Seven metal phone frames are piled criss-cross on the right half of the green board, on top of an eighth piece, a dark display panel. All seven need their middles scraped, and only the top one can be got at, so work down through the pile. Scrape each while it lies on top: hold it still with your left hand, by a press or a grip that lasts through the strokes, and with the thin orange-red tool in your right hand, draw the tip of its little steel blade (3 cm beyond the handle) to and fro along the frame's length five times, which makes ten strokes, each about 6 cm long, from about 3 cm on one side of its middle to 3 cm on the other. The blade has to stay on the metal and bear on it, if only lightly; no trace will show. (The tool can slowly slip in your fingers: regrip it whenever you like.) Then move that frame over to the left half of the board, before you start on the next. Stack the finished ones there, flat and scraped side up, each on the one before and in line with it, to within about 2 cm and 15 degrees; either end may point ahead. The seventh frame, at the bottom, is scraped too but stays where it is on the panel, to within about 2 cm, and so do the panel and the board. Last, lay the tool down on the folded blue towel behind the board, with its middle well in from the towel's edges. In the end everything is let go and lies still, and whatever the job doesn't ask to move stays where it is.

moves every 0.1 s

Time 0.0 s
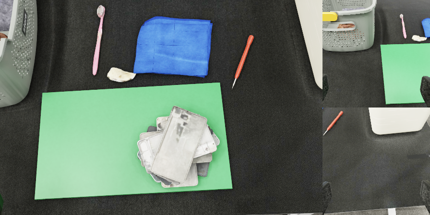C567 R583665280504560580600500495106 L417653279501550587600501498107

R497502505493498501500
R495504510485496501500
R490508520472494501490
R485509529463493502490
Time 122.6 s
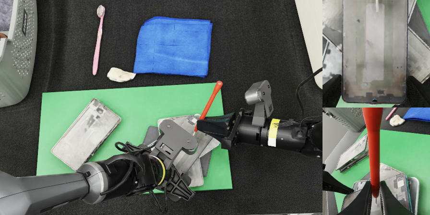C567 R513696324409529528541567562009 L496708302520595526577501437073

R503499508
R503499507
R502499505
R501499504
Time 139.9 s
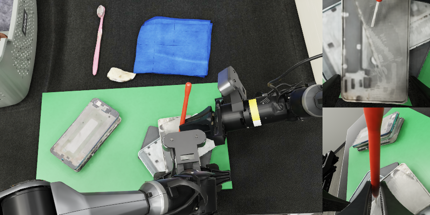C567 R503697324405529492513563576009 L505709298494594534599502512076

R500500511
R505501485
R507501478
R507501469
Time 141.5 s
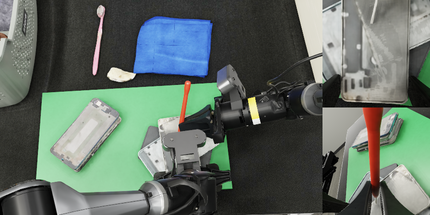C567 R503697323405529491513564576009 L505709299494594534599502512076

R500500518
R501500518502502499491
R501500517502502499491
R502500514502502498491
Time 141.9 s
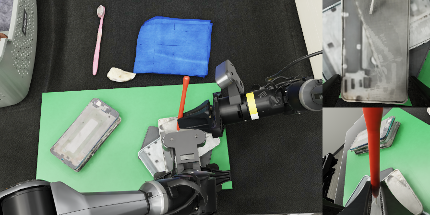C567 R502698326405529491512564576009 L505709299494594534599502512076

R502500512502502498491
R502500510503502498491
R502500510503502498491
R502500510503502498491
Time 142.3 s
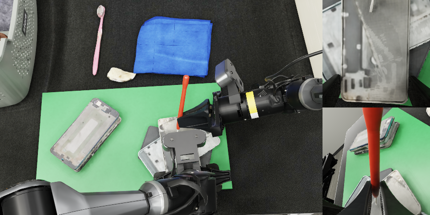C567 R502698326405529491513564576009 L505709299494594534599502512076

R502500510503502498491
R502500509503502499491
R502500508
R502500506
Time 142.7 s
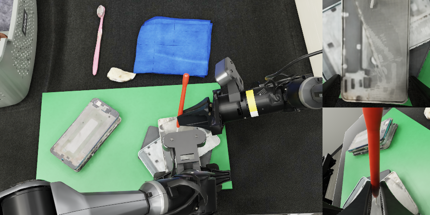C567 R502697327405529492513564576009 L505709299494594534599502512076

R502500505
R502501504
R502501504
R501488506
R501475508
R500465513 L500489500
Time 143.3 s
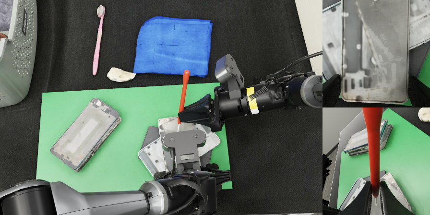C567 R503697330406534495518562577009 L505709299494594534599502512076

R498457515 L500478500
R495458513499498504491 L489471503500506500490
R494464511499498504491 L477465506500512500490
R495473504498497505491 L478474506500511500490
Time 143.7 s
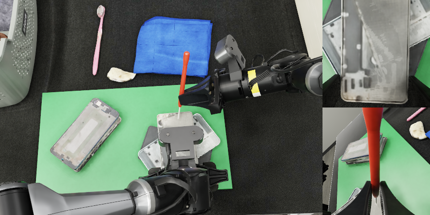C567 R503690337407536496520560577010 L501702299496594534600502505076

R495478497498497505491 L471487508500513500490
R496482493499497505491 L467493510500515499490
R496483492499497505491 L470495509500515499490
R496483492499497505491 L468495510501516499490
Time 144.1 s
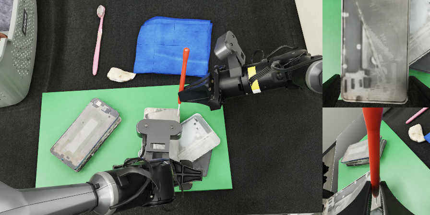C567 R503689337407536496520561577010 L491700301500595532600502492076

R496483492499497505491 L465495511501518499490
R496485493499497505491 L470495509501516499490
R497489494499497503491 L469495510501517499490
R498494497 L466496511501518498490
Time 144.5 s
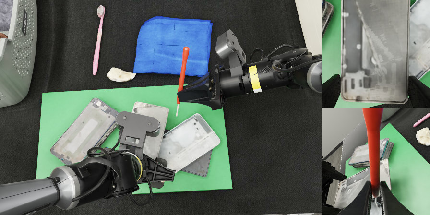C567 R502686336406533494517562577010 L481700303505595532597503476076

R499497499 L471496508501516498490
L469496508501517498490
L466496509501518498490
L471496508501516498490
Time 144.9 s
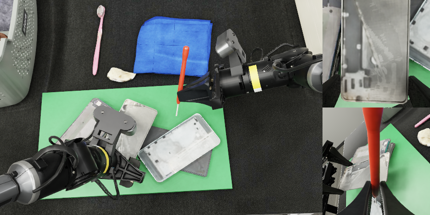C567 R502685336405532494516562577010 L468700306512595529590501457076

L469497508501517499490
L467496509501518499490
L471496508502516498490
L472497508502510498490
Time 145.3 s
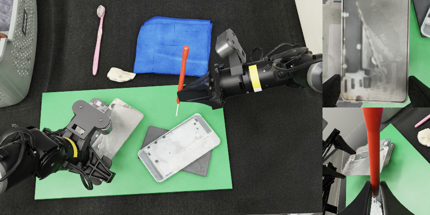C567 R502685336406532494516562577010 L457700308517595525582500442076

L473497508502505498490
L474497509502502499490
L477497508
L481497506
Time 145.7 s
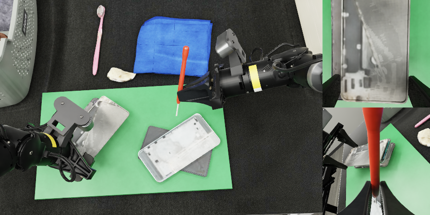C567 R502685336406532494516562577010 L449700310518595525580500441076

L488497504
L492501503
L494504502
L494505502
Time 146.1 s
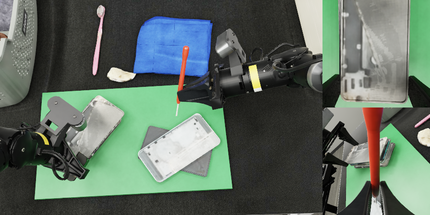C567 R502685336406532494516562577010 L446700310519595525580500440076

L494506503
L495508503
L495509502
L496507502
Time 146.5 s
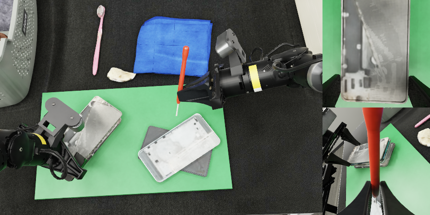C567 R502685336406532494516562577010 L445702311519595525580500440076

L497504501
L498503501
L498502501
L498502501
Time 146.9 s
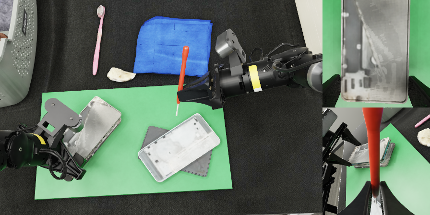C567 R502685336406532494516562577010 L444703311520595526580500440076

L499502501
hold
hold
hold
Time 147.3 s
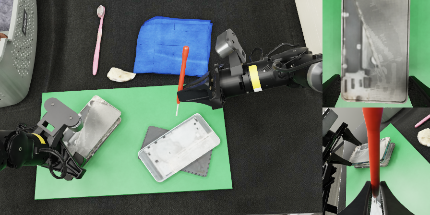C567 R502685336406532494516562577010 L444703311520594526580500440076

hold
R502501499500503500491 L499500499500500500514
R504502498500505500491 L499500499500500500513
R509505496499509500491 L500498499500500500509
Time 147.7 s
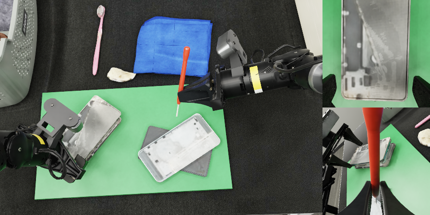C567 R503685335405532495517562576010 L444703311520595526580500440088

R513508496499512500491 L501495500
R515510496499514500491 L503485500
R517511497499515500491 L505476500
R518511497499515500491 L525475499501505500500
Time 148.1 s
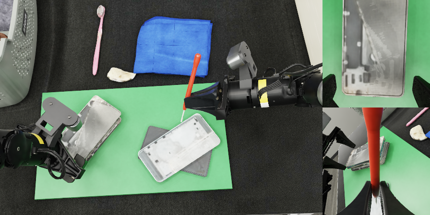C567 R507687332405531507526564573010 L445701310520595525580499440088

R518510497499515499491 L545479498501510500500
R518510497499515499491 L559486496501513499505
R518510496499515499491 L563493494500514500505
R518511496499515499491 L563501493500514500506
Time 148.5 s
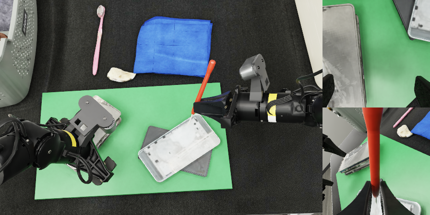C567 R511688331407531519535565568010 L460697309523594523572499431092

R518511496499515499491 L563504493500514501500
R518511495499515499491 L563508494501514500500
R519511495499515499491 L564510495501514500500
R516510496499513499491 L554510497502510499500
